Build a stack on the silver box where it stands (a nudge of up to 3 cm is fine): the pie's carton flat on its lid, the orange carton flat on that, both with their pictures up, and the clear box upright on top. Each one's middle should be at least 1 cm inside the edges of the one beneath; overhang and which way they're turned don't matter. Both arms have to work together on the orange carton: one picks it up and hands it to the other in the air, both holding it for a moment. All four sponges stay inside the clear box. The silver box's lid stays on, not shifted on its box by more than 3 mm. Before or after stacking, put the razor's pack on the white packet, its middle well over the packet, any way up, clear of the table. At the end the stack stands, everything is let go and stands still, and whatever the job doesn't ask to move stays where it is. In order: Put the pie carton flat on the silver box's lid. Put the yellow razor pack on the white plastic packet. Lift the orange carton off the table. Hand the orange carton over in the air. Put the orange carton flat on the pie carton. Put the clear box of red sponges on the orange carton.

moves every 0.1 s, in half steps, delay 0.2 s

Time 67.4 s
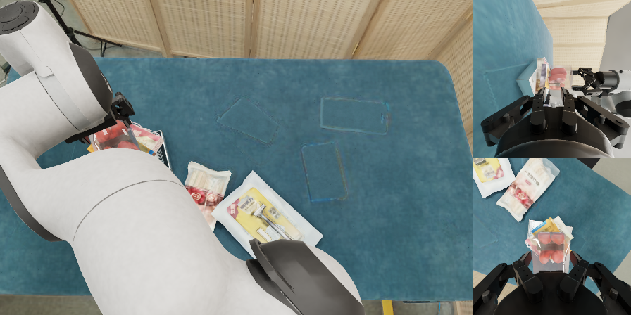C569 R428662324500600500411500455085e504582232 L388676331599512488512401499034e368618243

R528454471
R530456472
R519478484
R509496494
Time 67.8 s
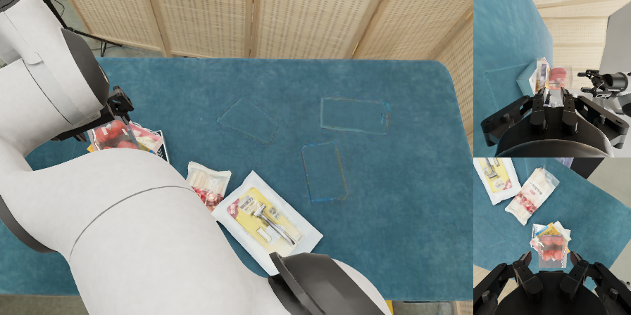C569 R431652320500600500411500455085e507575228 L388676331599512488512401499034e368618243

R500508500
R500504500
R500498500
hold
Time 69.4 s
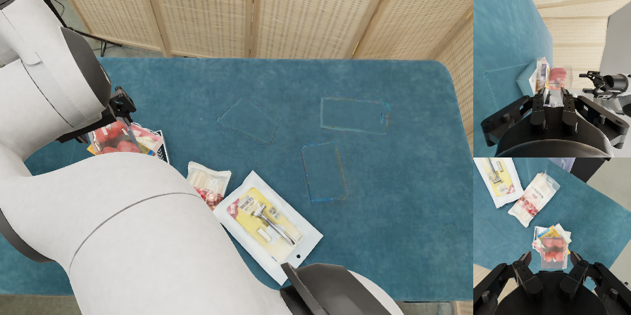C569 R433650318500600500410500455085e508572226 L388676331599512488512401499034e368618243

hold
hold
hold
hold
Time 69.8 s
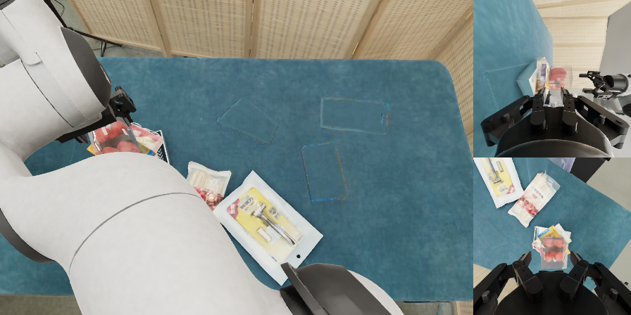C569 R433650318500600500410500455085e508572226 L388676331599512488512401499034e368618243

done
